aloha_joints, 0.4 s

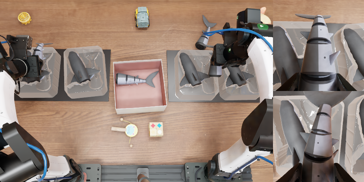R joints -6 105 90 -67 -9 -5, 382 -269 157, 16 13 -98, -1 -99 -14, 37. L joints 27 93 69 -38 19 23, 377 382 159, 55 -8 -83, -3 -100 8, 42. Camera 28 38 907, 31 -2 -95, -1 -100 1
[0.478, 1.618, 1.208, -0.659, 0.329, 0.404, 0.45, -0.107, 1.839, 1.579, -1.170, -0.158, -0.082, 0.40]

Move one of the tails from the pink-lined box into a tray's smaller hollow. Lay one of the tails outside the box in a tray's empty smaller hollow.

[0.486, 1.641, 1.136, -0.600, 0.310, 0.412, 0.00, -0.113, 1.847, 1.496, -1.119, -0.162, -0.087, 0.00]
